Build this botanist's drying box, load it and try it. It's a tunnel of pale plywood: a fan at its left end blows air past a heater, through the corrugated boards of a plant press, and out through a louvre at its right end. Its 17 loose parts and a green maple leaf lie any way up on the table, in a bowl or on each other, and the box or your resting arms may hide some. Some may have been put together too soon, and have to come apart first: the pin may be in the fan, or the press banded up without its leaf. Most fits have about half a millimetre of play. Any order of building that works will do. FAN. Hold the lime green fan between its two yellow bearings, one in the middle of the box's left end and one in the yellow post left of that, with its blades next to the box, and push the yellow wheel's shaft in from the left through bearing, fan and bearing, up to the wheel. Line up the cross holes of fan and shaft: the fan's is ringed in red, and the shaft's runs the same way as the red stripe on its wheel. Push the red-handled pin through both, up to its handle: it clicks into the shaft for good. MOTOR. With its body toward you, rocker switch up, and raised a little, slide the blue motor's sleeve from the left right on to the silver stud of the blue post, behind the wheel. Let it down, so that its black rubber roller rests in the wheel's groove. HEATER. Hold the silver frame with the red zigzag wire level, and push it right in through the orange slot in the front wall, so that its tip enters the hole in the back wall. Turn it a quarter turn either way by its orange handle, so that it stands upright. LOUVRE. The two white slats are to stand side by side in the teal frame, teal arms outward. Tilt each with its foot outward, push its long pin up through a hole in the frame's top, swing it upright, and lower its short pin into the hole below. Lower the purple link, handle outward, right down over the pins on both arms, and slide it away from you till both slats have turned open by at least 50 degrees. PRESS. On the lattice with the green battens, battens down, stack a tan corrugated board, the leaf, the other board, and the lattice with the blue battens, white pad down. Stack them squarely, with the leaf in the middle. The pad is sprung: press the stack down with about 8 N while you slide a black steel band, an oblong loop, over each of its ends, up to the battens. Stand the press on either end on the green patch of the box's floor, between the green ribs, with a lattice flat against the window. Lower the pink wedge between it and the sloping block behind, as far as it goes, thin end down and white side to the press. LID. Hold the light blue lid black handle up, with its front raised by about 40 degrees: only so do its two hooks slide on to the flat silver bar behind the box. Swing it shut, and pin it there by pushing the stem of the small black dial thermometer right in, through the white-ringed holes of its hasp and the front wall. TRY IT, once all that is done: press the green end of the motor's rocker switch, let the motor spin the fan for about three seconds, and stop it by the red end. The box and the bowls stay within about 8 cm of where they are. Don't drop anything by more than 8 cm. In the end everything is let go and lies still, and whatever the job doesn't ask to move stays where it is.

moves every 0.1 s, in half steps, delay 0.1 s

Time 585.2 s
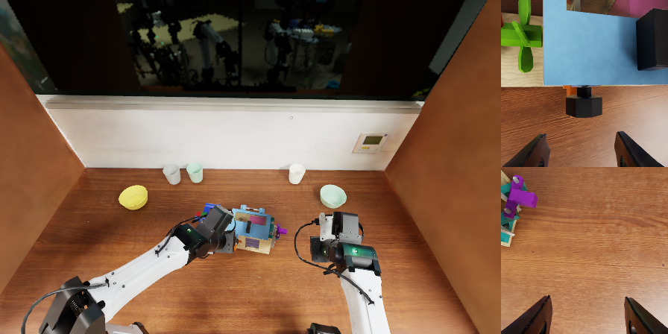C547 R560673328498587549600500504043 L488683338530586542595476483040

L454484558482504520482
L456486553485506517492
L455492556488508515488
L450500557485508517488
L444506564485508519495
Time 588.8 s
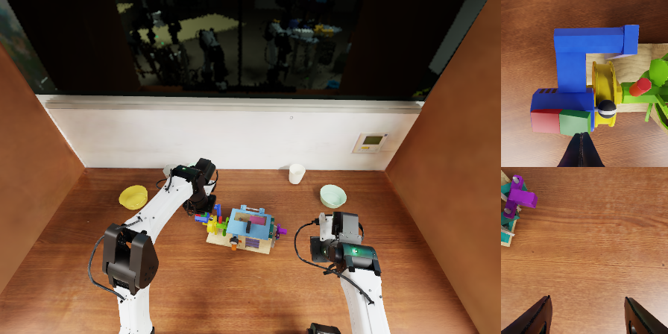C547 R560673328498587549600500504043 L463684364503599516598500482000

L506540493493500502500
L506540493493500502500
L504540491493500502500
L503542488491498504500
L503546488491498504500
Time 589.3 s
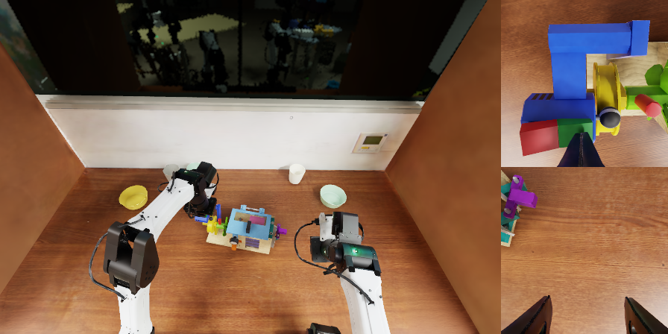C547 R560673328498587549600500504043 L463688364503599515598500482000

L501548488489498503500
L500552485486498505500
L501546488486498505500
L501542490488498505500
L502510499496498501500
L503476505504498499500
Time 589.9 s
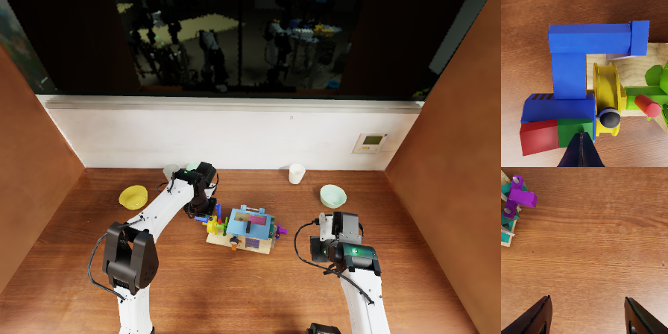C547 R560673328498587549600500504043 L463688364503599516598500482000

L502464507507498498500
L502454509509498498500
L503444511511498497500
L503440511511500497500
L501442511512500495500
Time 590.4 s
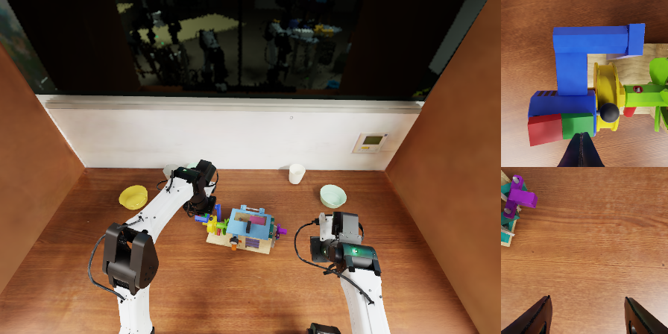C547 R560673328498587549600500504043 L463685364503599517598500482000

L499444510512500495500
L496452507509500496500
L494456507509500496500
L493466504507500496500
L492474500505500495500
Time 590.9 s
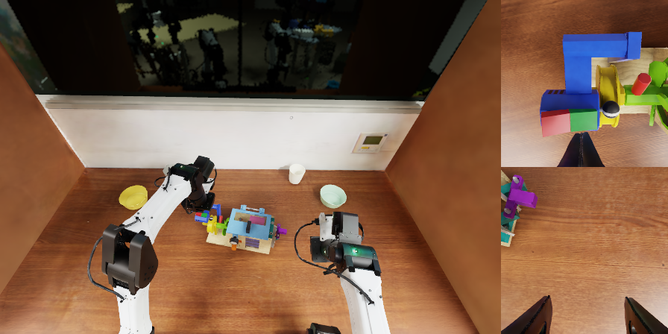C547 R560673328498587549600500504043 L462681365503598518598500482000

L492478498505500495500
L493482494503502497500
L494486490
L492486490501502496500
L492484492
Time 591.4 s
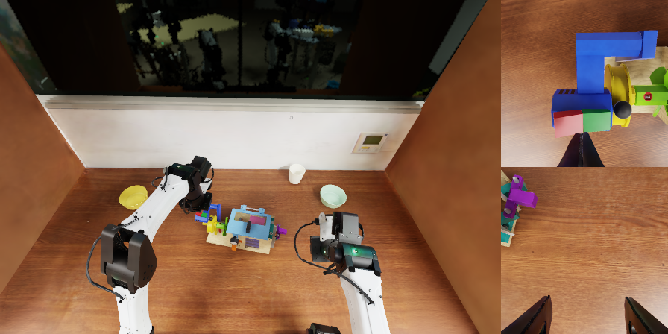C547 R560673328498587549600500504043 L460682365502599517598501482000

L493480494503502495500
L495480495503502495500
L495480495503502495500
L495478497505500495500
L495476497505500495500
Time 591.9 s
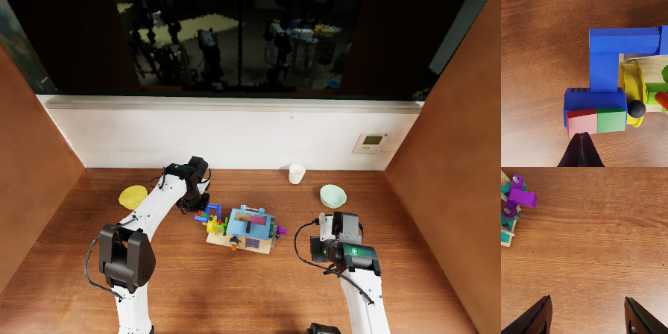C547 R560673328498587549600500504043 L457683365502599516598501482000

L497478497506500493500
L496478499506502493500
L499494496503502495500
L503506495500502494500
L509526490495502497500
